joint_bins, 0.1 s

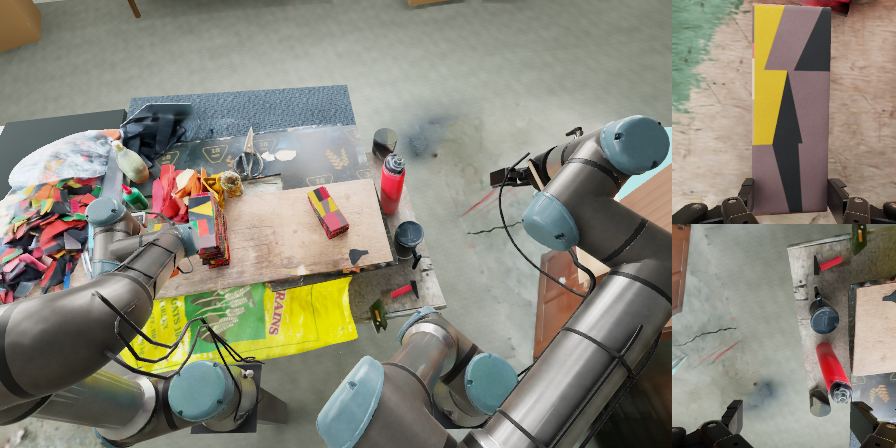R joints 44 -127 111 -94 -71 -41, 371 -366 424, 46 0 -89, 1 100 1, 88. L joints 105 -86 132 -136 -90 186, 356 539 55, 0 0 -100, 16 -99 0, 62. Camera -83 24 1046, 50 -1 -86, -2 -100 0

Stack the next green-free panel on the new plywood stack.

128 128 128 128 128 128 255 128 129 129 126 128 128 86
